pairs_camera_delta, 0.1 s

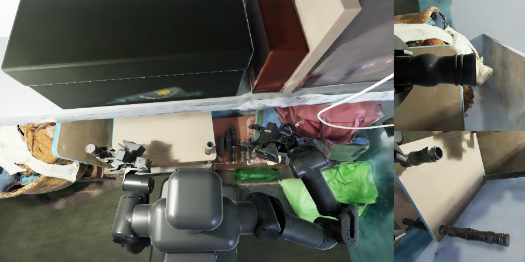R 229 17 941, -75 -22 62, 48 -83 28, 81. L -448 106 923, -98 -20 8, 22 -92 32, 37. Camera 1113, -1 -33 -94

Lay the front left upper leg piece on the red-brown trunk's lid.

R: position x=-4 y=-2 z=-2 rotation rx=+0.2 ry=-1.2 rz=-0.6 grip=-1 | L: position x=+1 y=-3 z=+0 rotation rx=+0.0 ry=+0.4 rz=+1.3 grip=-37
